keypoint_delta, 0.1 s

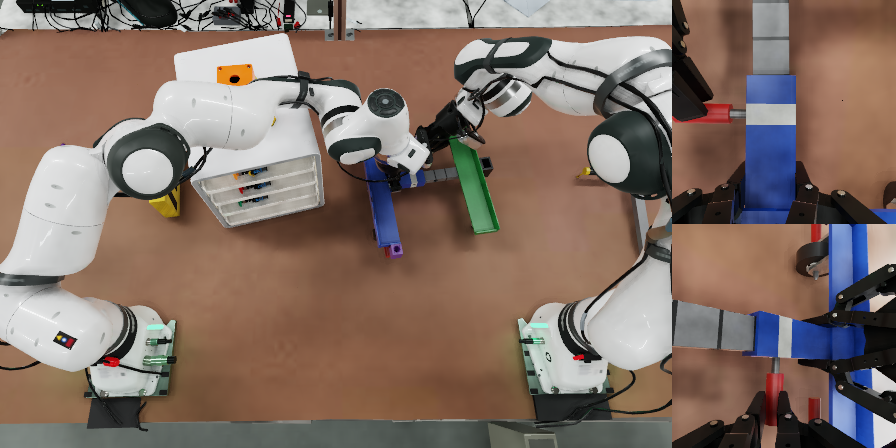R 208 965 566, -61 71 -35, -72 -68 -15, 14. L 151 978 495, 18 98 1, 13 -1 -99, 39. Camera 1039, 0 93 36, 100 1 0

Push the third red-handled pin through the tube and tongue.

R501503484486488497507507501 L499501505497501539507500461
